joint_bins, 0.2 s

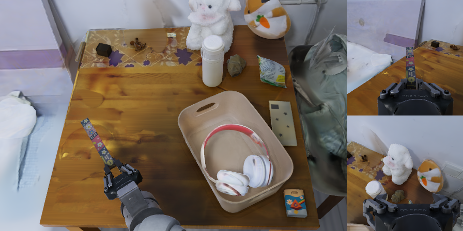R joints -117 -57 66 89 146 -28 22, 665 -216 333, 56 9 -83, 16 -99 -1, 102. L joints 90 -55 -14 -119 -43 13 -48, 471 310 113, 87 26 -41, 28 -96 0, 20. Camera 65 199 878, 53 -10 -84, -29 -95 -8

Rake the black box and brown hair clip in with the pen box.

128 128 128 128 128 128 128 255 128 128 128 128 128 128 128 32
